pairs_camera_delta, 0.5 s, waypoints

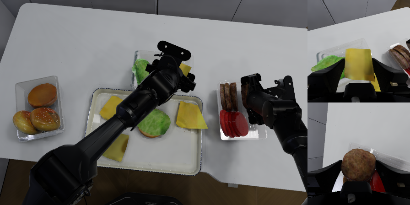R 299 -21 739, 5 -20 98, 26 95 18, 95. L 65 -91 713, 26 -27 93, 90 41 -14, 76. Camera 759, 1 -33 -95

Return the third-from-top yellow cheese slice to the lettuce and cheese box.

R: position x=+0 y=+0 z=+1 rotation rx=+0.1 ry=+0.0 rz=-0.2 grip=-3 | L: position x=-1 y=-18 z=+6 rotation rx=+0.2 ry=+0.4 rz=-0.4 grip=-5
